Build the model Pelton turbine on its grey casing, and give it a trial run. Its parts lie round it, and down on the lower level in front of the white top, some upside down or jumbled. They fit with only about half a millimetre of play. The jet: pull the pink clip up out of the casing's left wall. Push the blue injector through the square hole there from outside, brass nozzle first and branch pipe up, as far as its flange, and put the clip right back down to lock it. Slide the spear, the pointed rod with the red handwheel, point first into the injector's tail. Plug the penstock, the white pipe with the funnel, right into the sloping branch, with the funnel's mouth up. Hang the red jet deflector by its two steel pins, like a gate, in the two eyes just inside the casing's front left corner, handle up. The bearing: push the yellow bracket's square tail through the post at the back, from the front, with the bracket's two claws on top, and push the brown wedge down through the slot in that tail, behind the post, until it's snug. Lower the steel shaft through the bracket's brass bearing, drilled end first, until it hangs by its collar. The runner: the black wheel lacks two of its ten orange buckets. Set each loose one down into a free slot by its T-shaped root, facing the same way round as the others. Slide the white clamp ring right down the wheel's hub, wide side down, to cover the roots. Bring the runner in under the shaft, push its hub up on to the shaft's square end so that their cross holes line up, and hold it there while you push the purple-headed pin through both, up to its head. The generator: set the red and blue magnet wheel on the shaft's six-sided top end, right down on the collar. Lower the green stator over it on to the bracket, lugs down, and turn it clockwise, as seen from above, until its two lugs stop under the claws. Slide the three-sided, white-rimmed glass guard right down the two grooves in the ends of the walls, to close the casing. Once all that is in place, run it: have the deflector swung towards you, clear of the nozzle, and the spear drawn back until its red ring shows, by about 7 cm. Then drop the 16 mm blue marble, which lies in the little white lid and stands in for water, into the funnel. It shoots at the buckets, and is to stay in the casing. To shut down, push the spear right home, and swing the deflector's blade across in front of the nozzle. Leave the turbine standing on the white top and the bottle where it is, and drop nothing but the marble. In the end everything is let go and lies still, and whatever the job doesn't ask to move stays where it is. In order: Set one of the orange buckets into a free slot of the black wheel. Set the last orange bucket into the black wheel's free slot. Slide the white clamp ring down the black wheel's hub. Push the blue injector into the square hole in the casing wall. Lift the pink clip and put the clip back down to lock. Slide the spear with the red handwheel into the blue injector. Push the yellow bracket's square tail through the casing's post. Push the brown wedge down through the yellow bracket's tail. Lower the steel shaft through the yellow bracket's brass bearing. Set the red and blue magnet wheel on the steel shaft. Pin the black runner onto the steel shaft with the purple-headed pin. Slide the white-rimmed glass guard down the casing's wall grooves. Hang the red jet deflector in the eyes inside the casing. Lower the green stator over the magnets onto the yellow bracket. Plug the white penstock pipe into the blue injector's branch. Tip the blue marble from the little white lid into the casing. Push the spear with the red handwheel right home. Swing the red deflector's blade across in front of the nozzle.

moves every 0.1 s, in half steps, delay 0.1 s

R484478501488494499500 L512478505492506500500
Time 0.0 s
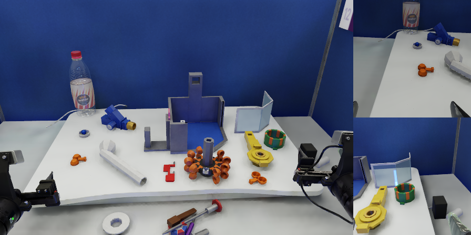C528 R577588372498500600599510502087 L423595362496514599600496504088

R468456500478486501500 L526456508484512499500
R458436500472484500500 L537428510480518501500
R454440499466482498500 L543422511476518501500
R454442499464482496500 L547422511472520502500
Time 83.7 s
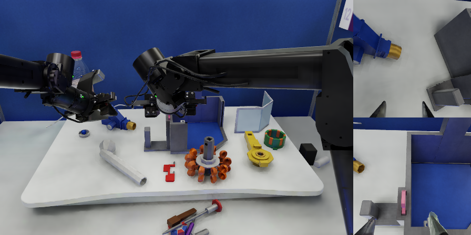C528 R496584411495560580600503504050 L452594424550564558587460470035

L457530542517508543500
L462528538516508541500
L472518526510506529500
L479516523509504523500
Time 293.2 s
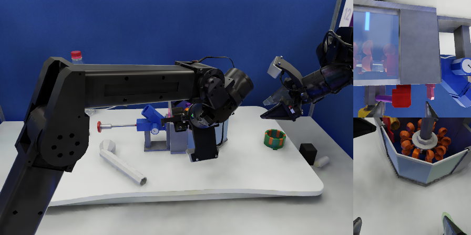C528 R556582404431563536547501588075 L505587403477561575404499471041

R545538523510544497500 L427512478467488480500
R545538523512544501500 L433518480467486480500
R545536525514544503500 L439514478467486480500
R545532525516542505500 L441512480469482480500
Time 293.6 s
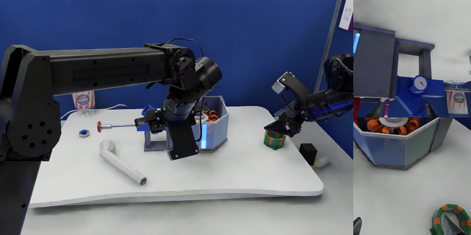C528 R562590405441561553566499576075 L493591399478578559407501464041

R545528525516542505500 L443514481471480480500
R545528523518542507500 L445512481471480480500
R545526523519542509500 L447512481473478480500
R545524523521540511500 L447510483473476480500
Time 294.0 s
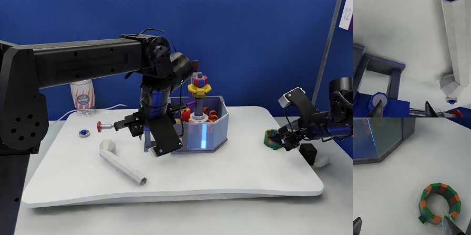C528 R569600407454554571583498555075 L481595395483592536414503450041

R545520523521540513500 L451510483475476480500
R540522526521536515500 L453508483475474480500
R536522530521532515500 L457508483477474481500
R527506524517522509500 L473502490487482487500
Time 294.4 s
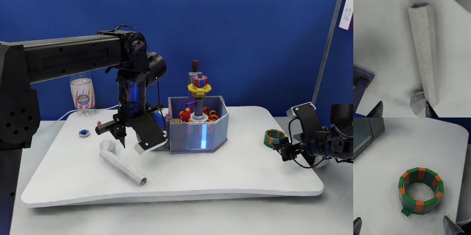C528 R574607409464544582592502540075 L472597393488597519422503437041

R515492525512514503500 L480504493491486489500
R508492527508510500500 L482508493491486487500
R505498524506508498500 L478508493491486489500
R507496520506506498500 L482504497494488492500
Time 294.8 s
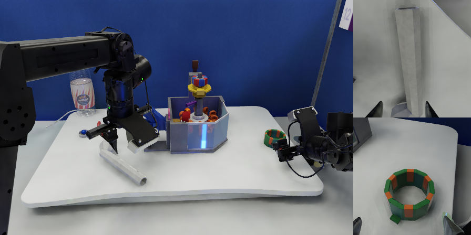C528 R575609413467540586594504534075 L467600391494599508431502428041

R509492515506506498500 L494504498498494494500
R509490511506506498500 L498506502
R510490509504506498500 L500508506
R510492507504506498500 L500508506
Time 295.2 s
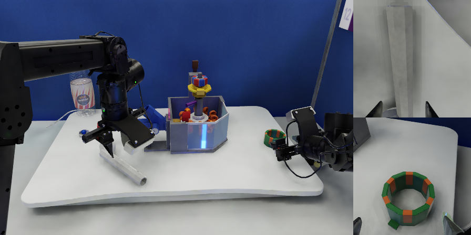C528 R575609414467539586594503534075 L466602390495600505433501426041

R510492507504506498500 L500508506502500496500
R508494506504506498500 L502502506
R506494504 L502498506
R504496502 L502496504
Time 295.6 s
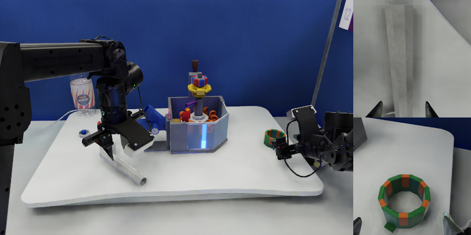C528 R576608415470538587595502532075 L465604391496600505433501426041

L502496504
L502496504
L500496504
hold
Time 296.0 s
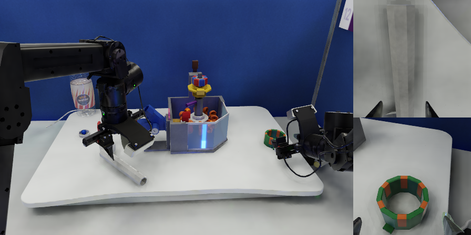C528 R576608415470538588595502532075 L466604391497600506433502426041

hold
hold
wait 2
R495506514 L500516502
R490512525 L500532502
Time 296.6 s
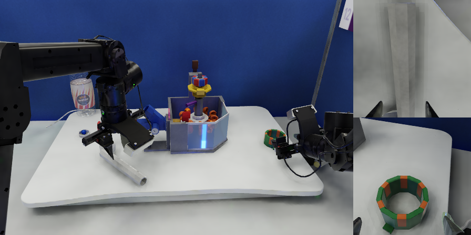C528 R576609415470538588595502531075 L465604391497600506433503426041

R493510522 L500526502
R495506522 L500522504
R495506524 L500524504
R495506520 L500522504
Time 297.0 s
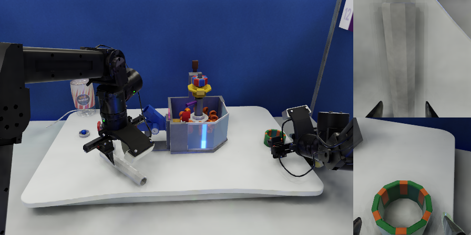C528 R574611419470538588595502531075 L465609391497600507433503426041

R495504516 L502520504
R495504516 L500520502
R497504516 L500522502
R499502510 L500516502
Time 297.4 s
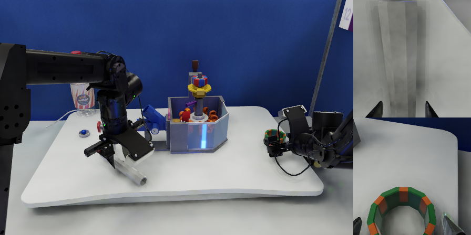C528 R573612422470538588595502532075 L465611392497600507433503426041

R497502510 L500516502
R497504514 L500520500
R497504512 L500518500
R500502508 L500512500
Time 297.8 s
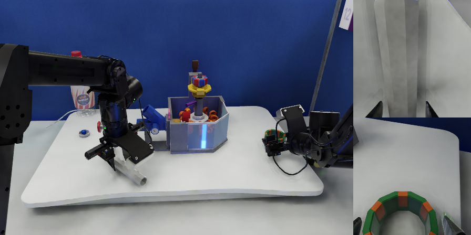C528 R573613424470538588595502531075 L465613392497600507433503426041

R500500504 L500508500
L500508500
L500506500
L500506500
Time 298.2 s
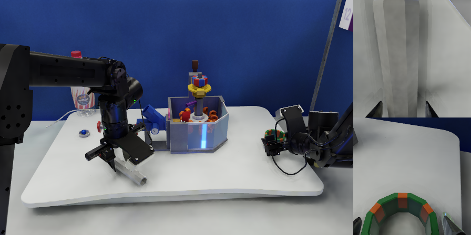C528 R572613424470538588595502531075 L465614392497600507433503426041

L500504500
hold
hold
R500500500500500502460 L500500500500500500460
